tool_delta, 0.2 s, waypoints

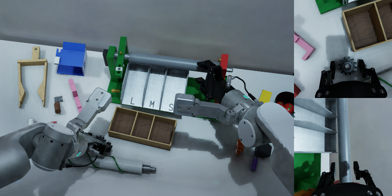R 137 900 575, -38 45 81, 5 -87 50, 37. L -128 1022 448, 24 87 43, 88 -1 -47, 50. Camera 1043, 0 87 49, 100 0 0

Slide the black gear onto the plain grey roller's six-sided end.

R501500500500500500499 L500499503500501500450
